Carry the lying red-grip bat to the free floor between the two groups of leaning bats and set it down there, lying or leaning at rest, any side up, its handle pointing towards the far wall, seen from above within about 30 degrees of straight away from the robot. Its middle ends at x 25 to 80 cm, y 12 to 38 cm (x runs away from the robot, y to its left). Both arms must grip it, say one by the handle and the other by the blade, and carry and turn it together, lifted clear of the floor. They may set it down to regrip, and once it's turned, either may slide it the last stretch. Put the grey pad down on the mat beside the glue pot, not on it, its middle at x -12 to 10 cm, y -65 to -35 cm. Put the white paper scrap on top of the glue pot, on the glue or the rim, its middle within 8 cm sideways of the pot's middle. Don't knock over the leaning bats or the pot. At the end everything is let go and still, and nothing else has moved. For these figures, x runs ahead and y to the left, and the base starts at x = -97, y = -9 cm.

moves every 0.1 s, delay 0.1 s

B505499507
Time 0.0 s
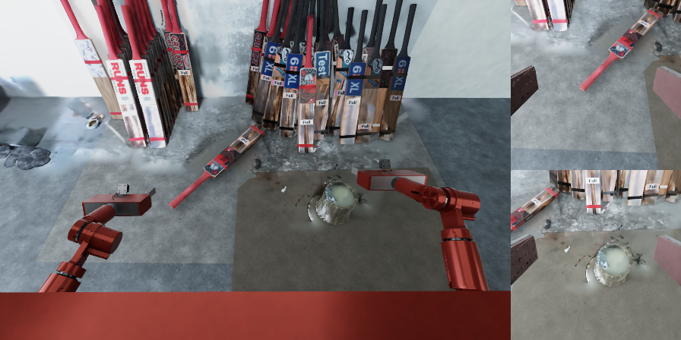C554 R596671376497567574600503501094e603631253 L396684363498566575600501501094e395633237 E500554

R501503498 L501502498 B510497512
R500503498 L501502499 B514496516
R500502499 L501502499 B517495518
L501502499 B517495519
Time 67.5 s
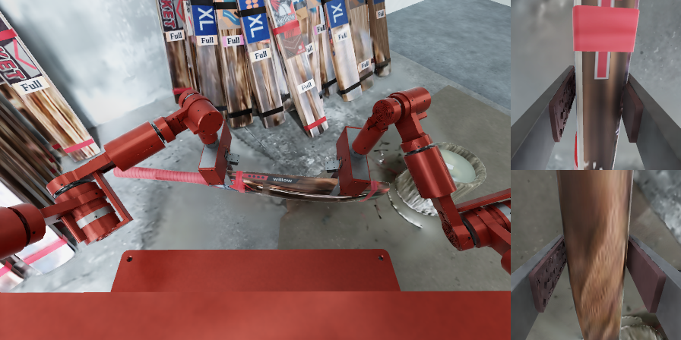C554 R557655348494599508510493599044e598609294 L480658357518598504492505400029e420591306 E500554

R496500498501501500490 L496500502501501500490
R492500496501502499490 L492501504501502499490
R485500494501504499490 L486501506501504499490
R478500492501506500490 L481500508501506500490
R472500489501508500490 L476500511502507500490
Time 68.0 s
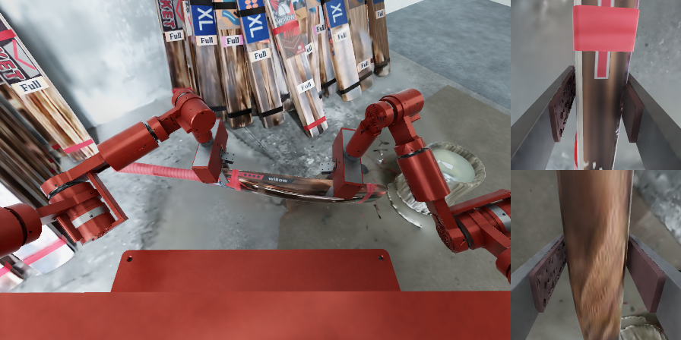C554 R553655346495599510515491598044e594610294 L476658359519598505487507401029e416591306 E500554

R468500488502509500490 L473500513502508499490
R463502487502509500490 L471501513502510499490
R461503487502510500490 L470502514502510500490
R461507487503510499490e466504488 L470507514502510500490
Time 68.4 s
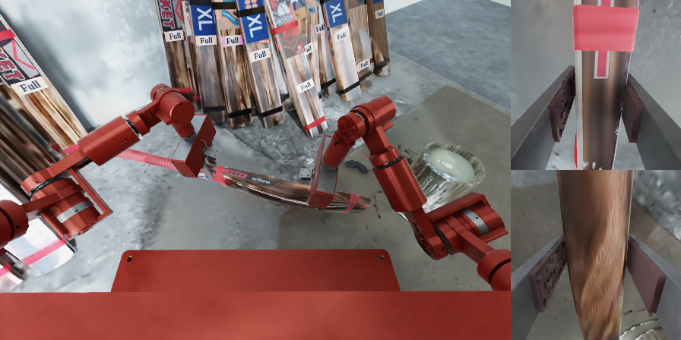C554 R536656340497599513531488594044e582611290 L462658365520598505472511405029e407590307 E500554

R460511487503510499490 L471511514503510499490
R462515487502509500490 L473515512502509499490
R464518488501508500490 L475518511502508499490
R470519491501507499490 L480519510502507499490
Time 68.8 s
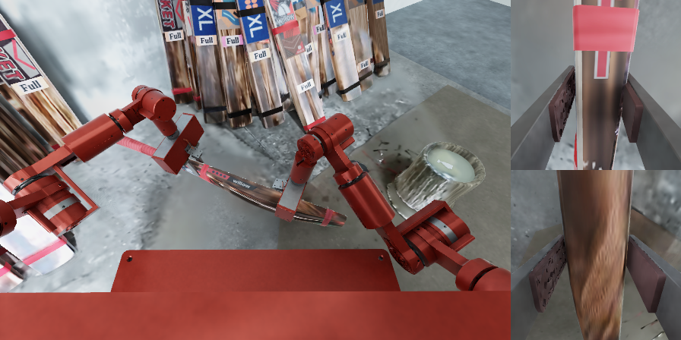C554 R522661335500599517542485589044e571612286 L452663370522597505460514409029e401590308 E500554

R474519492502506499490 L483519508501506500490
R483517494501504500490e494499499 L489517505500504500490
R491515497e501499503 L495516503500502499490
R497511500 L498512501
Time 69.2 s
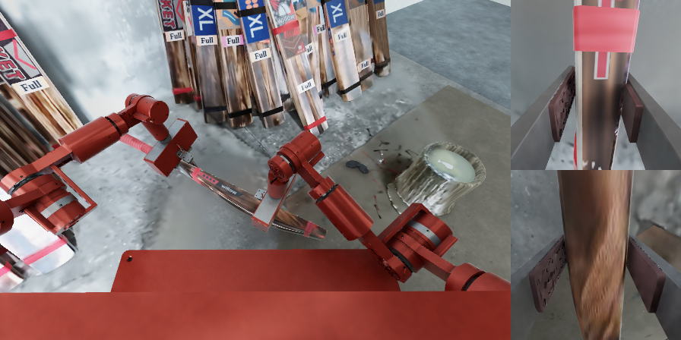C554 R512668333502598519549483585044e564612282 L445671373523597505454515413029e400590308 E500554

R499508499 L500507500
R500504499500501500532 L500503500
R500501500500500500532
R500501500500499499523
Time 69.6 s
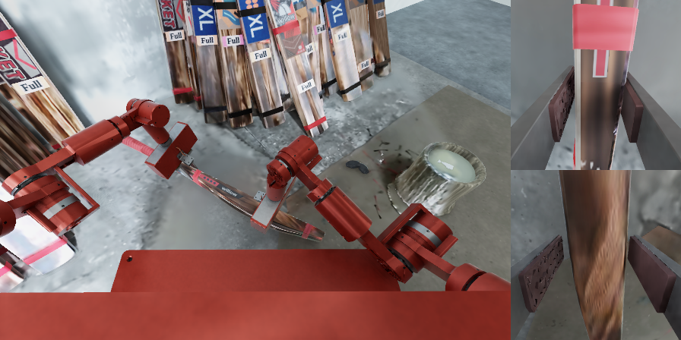C554 R512671333502598519551483584061e564612282 L445674373523597505454515412029e401590308 E500554

hold
hold
hold
hold
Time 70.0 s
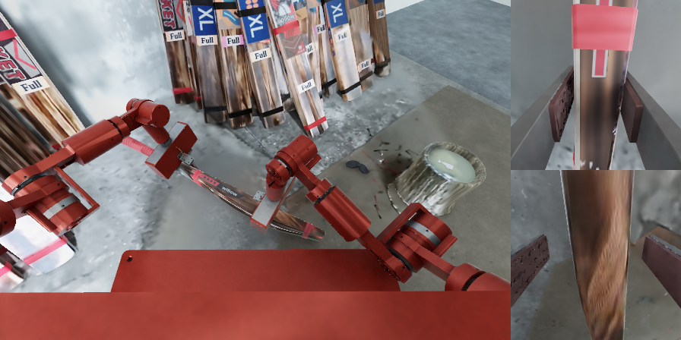C554 R512671333502598519551483584075e564612282 L445674373523597505454515412029e401590308 E500554

hold
hold
R499487497
R497474494
R502468500e504489516 L499501501
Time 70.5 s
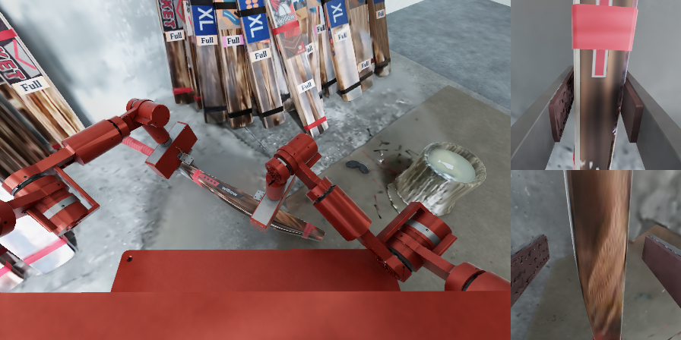C554 R511666331503598519550483585075e564610284 L445674373523597505454515412029e401590308 E500554

R508466506e508487520 L498501502
R519470519 L495501504501501500490
R527475528 L493501506502502500490
R524481525 L489501506504501498490
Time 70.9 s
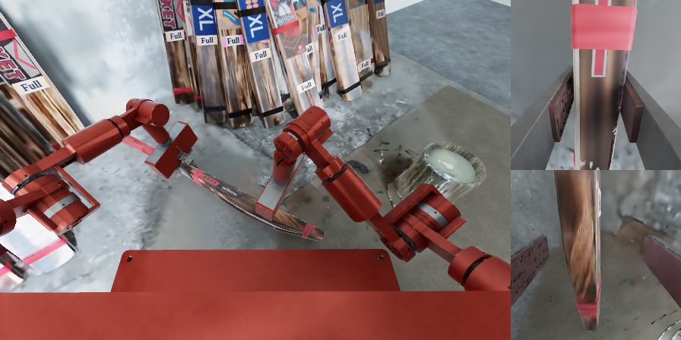C554 R516654337502598519550483585075e567606290 L445674374524597505453517413029e400590307 E500554

R518486518 L486501506506501497490
R509493509 L482502505508501495490
R502498502 L481502505510501494490
L479504505512501494490
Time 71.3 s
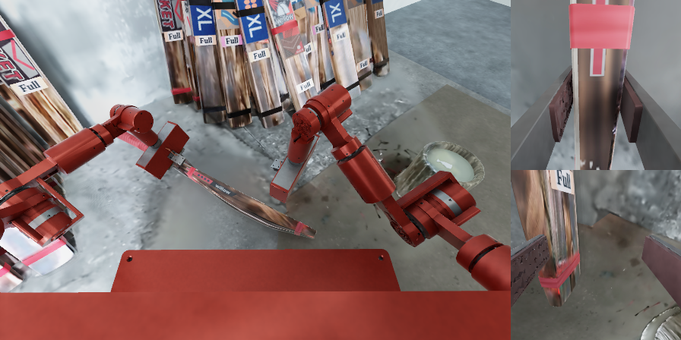C554 R523649343502598519550482585075e571603295 L439674377531594515452529417029e390596302 E500554

L479504504513502493490
L478505504513501492490
L478506504514501491490
L479506504513501491490
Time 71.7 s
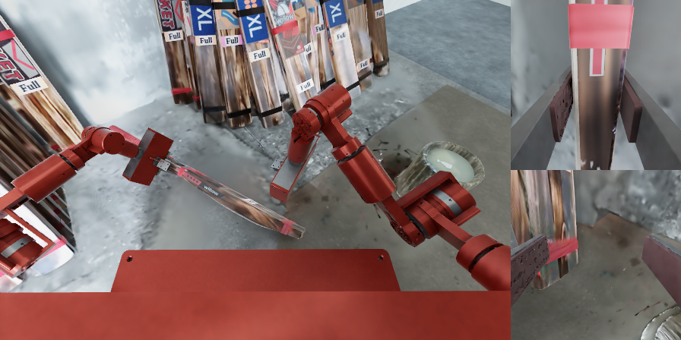C554 R523649343502598519550482585075e571603295 L431675379542585533454551427029e376605291 E500554

L480506504512501491490
L482506504512501492490
L484507504511500492490
L487506503509500492490
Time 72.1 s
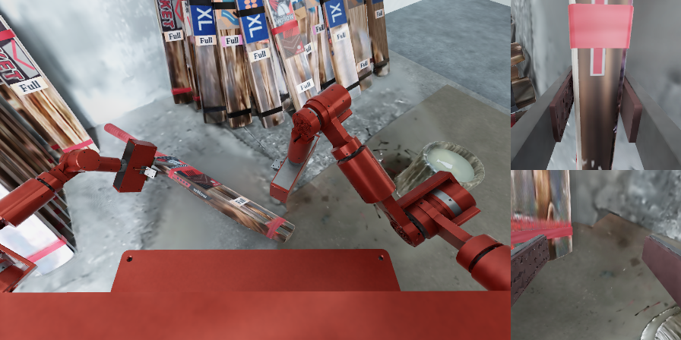C554 R523649343502598519550482585075e571603295 L423678381553571547459570441029e368610280 E500554

L488505503507499493490
L493503503505499495490
L496502502502499497490
L498501501
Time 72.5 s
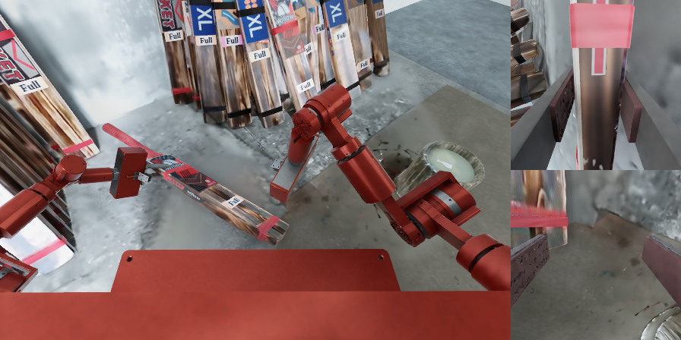C554 R523649343502598519550482585075e571603295 L418680382559561553464578450028e368612277 E500554

hold
hold
hold
L500499501500499499532
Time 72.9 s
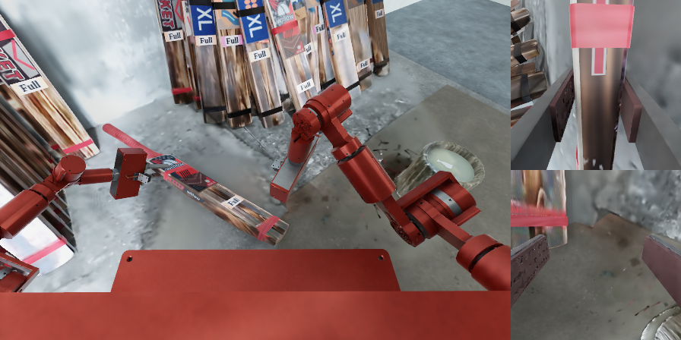C554 R523649343502598519550482585075e571603295 L418680382559561553464578450028e368612277 E500554

L500500501500499499532
L500500500500501500522
hold
hold
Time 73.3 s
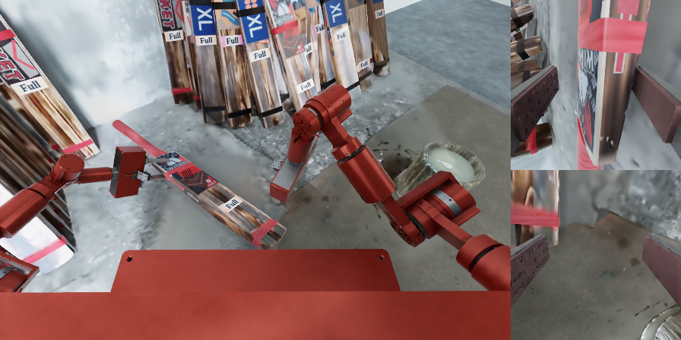C554 R523649343502598519550482585075e571603295 L417679383559560554466579449060e368612277 E500554

hold
hold
hold
hold
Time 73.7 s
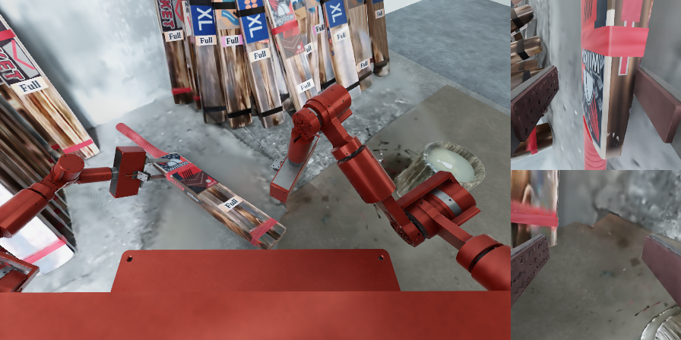C554 R523649343502598519550482585075e571603295 L417679383559560554466579449060e367612276 E500554

L495495493
L491490486
L491486483
L493483482
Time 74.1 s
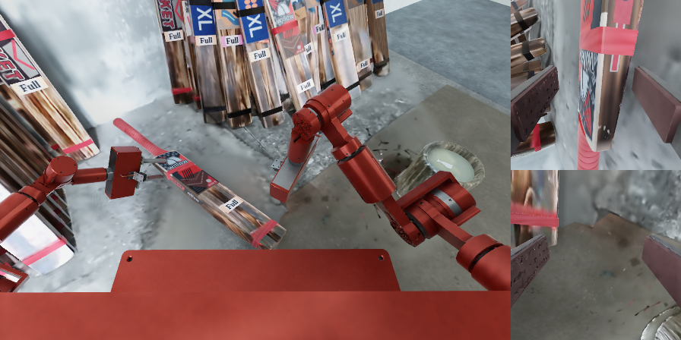C554 R523649343502598519550482585075e571603295 L416675380559559554467580449060e364612273 E500554

L502476483
L510470484
L514467486
L516467487
